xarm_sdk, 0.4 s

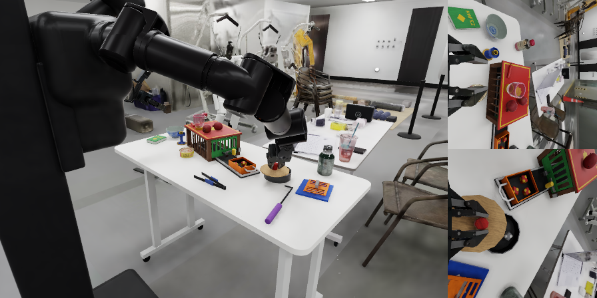R 523 -315 91, 46 45 -77, 70 -71 1, 23. L 396 286 251, 81 -16 -57, -19 -98 0, 42. Camera -326 -869 542, 66 66 -36, 70 -71 0
right.set_servo_cartesian([523.0, -314.7, 91.3, 179.6, -39.7, 44.8])
right.set_gripper_position(187)
left.set_servo_cartesian([396.3, 286.1, 251.1, -179.9, -55.2, -11.1])
left.set_gripper_position(331)

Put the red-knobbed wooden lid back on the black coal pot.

right.set_servo_cartesian([543.9, -316.2, 88.4, 179.5, -40.1, 44.9])
right.set_gripper_position(3)
left.set_servo_cartesian([396.6, 286.1, 251.3, -180.0, -55.1, -11.0])
left.set_gripper_position(334)
